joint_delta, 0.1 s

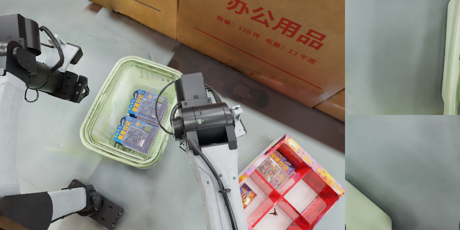R joints 38 104 110 -90 10 76, 293 -8 235, 19 -7 -98, -62 -78 -6, 82. L joints 37 85 88 -77 6 25, 255 367 241, 29 8 -95, 18 -98 -2, 82. Camera 147 -5 783, 30 16 -94, 48 -87 0

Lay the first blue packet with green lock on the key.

R542518550492497454501 L532503506499535550501
